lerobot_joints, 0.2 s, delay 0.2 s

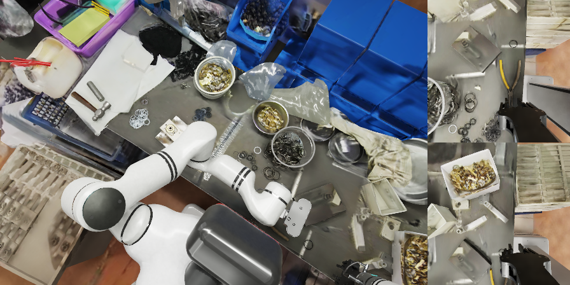R joints 2 64 -88 -128 -103 -104 302, 166 -350 112, 0 0 -100, -100 -7 0, 25. L joints -77 -124 127 82 125 95 -188, 197 -76 49, 0 -9 -100, -100 -7 0, 32. Camera 102 46 933, 22 15 -96, 55 -83 0
{"right_j1.pos": 1.7, "right_j2.pos": 64.1, "right_j3.pos": -87.8, "right_j4.pos": -127.8, "right_j5.pos": -103.4, "right_j6.pos": -104.2, "right_j7.pos": 301.6, "right_grip.pos": 38, "left_j1.pos": -77.4, "left_j2.pos": -124.4, "left_j3.pos": 127.2, "left_j4.pos": 82.1, "left_j5.pos": 124.9, "left_j6.pos": 94.7, "left_j7.pos": -187.8, "left_grip.pos": 49}

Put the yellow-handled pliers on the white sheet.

{"right_j1.pos": 1.7, "right_j2.pos": 64.1, "right_j3.pos": -87.8, "right_j4.pos": -127.8, "right_j5.pos": -103.4, "right_j6.pos": -104.2, "right_j7.pos": 301.6, "right_grip.pos": 39, "left_j1.pos": -79.4, "left_j2.pos": -124.4, "left_j3.pos": 134.5, "left_j4.pos": 75.9, "left_j5.pos": 122.1, "left_j6.pos": 85.1, "left_j7.pos": -188.0, "left_grip.pos": 49}
